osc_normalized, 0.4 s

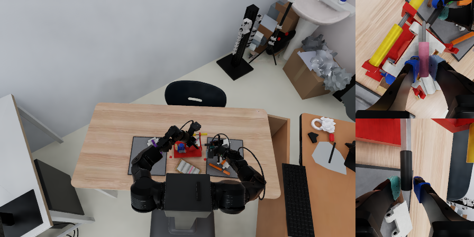R 345 -152 69, 62 48 -62, 69 4 72, 15. L 331 -40 152, 11 -47 -87, -74 -63 24, 13. Camera -111 17 1246, 47 2 -88, 2 -100 -2

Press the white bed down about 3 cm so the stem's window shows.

[-0.002, 0.049, 0.000, 0.000, 0.000, 0.000, 1.00, 0.000, 0.000, 0.000, 0.000, 0.000, 0.000, 1.00]
